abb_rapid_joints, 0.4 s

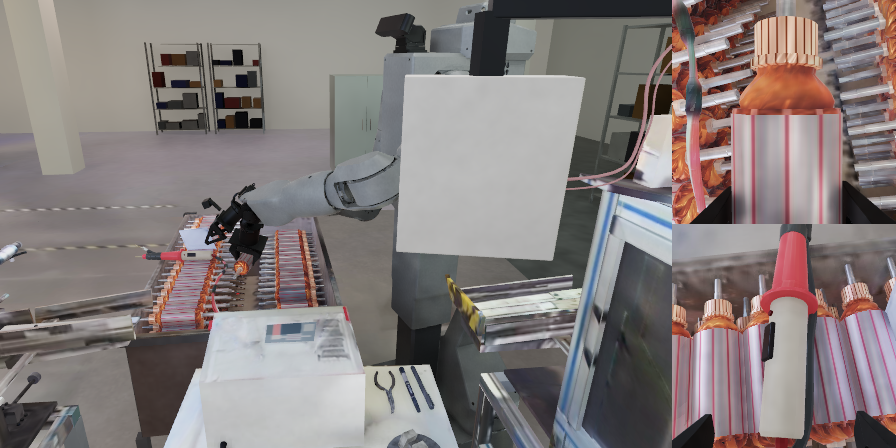R joints -10 -5 2 91 -29 -50 -33, 687 -284 164, 69 -22 -69, -32 -95 -2, 67. L joints 70 29 -98 -83 12 19 45, 601 -50 165, 9 -40 -91, -88 40 -26, 47. Camera 765 1237 747, -32 -88 -34, -94 34 0
T_ROB_R: MoveAbsJ [-10.1,-5.4,1.5,90.5,-28.8,-49.9,-32.5], vmax, fine, tool0;
T_ROB_R: g_MoveTo 67.0;
T_ROB_L: MoveAbsJ [70.3,28.6,-98.3,-83.0,11.8,19.3,45.2], vmax, fine, tool0;
T_ROB_L: g_MoveTo 47.2;

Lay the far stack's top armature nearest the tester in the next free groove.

T_ROB_R: g_MoveTo 68.1;
T_ROB_L: MoveAbsJ [67.3,27.4,-96.9,-82.8,1.9,6.4,51.5], vmax, fine, tool0;
T_ROB_L: g_MoveTo 2.0;
